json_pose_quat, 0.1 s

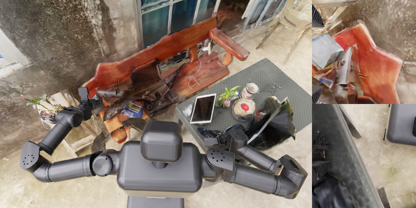R 203 -391 14, 1 0 -100, 99 16 1, 21. L 468 456 156, 75 12 -65, 15 -99 -1, 94. Camera -151 22 1223, 49 0 -87, 3 -100 1
{"right": {"position": [0.203, -0.391, 0.014], "rotation": [0.001, 0.649, 0.761, 0.003], "gripper": 0.021}, "left": {"position": [0.468, 0.456, 0.156], "rotation": [0.037, -0.907, -0.067, -0.414], "gripper": 0.094}}

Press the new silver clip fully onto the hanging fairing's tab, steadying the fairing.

{"right": {"position": [0.201, -0.388, 0.015], "gripper": 0.000}, "left": {"position": [0.469, 0.456, 0.156], "rotation": [0.037, -0.907, -0.066, -0.415]}}
